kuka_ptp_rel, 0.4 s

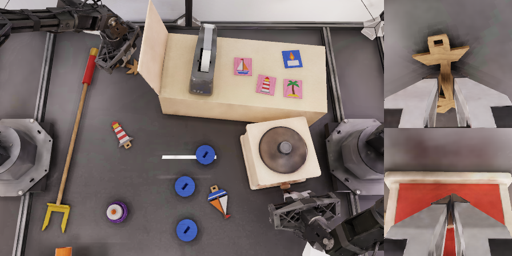R joints 46 6 43 -29 65 -36, -98 -238 64, 52 10 -85, -18 98 0, 0. L joints 47 21 19 1 49 -102, 289 194 12, 0 -1 -100, 85 -53 1, 8. Camera -161 4 795, 30 -1 -95, 0 -100 1

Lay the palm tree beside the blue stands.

R: PTP_REL {A1 1.81, A2 -0.92, A3 -2.10, A4 1.50, A5 3.22, A6 -0.35}
L: PTP_REL {A1 -1.05, A2 -2.77, A3 0.59, A4 0.51, A5 2.15, A6 1.22}
L: GRIP(0.0)
